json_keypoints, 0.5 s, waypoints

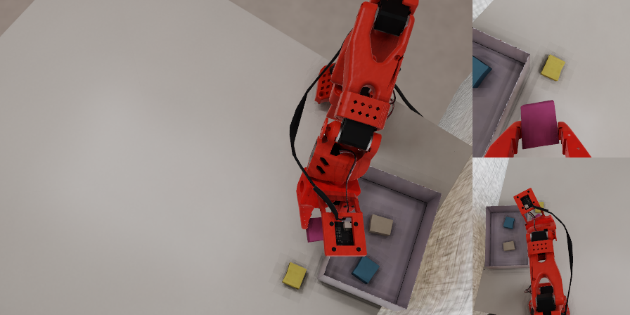R 188 88 81, 44 15 -88, 62 -77 18, 26. Camera 358 96 766, -23 -20 -95, -66 75 0
{"arm": {"points": [134.8, 69.7, 186.8, 174.0, 105.4, 76.7, 202.2, 70.3, 84.9]}}

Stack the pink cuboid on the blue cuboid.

{"arm": {"points": [121.5, 131.3, 176.3, 152.1, 175.3, 67.6, 179.3, 156.2, 72.7]}}
